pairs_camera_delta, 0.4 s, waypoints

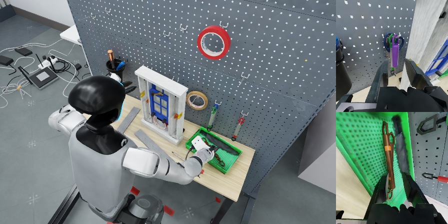R 217 187 1102, 39 1 92, 64 -72 -27, 29. L -172 -130 1086, 81 -38 45, 58 63 -52, 32. Camera 1014, 0 -64 -77

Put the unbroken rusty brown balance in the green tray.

R: position x=+3 y=+3 z=-16 rotation rx=-0.9 ry=+1.4 rz=+0.2 grip=+1 | L: position x=+0 y=+0 z=+0 grip=+1
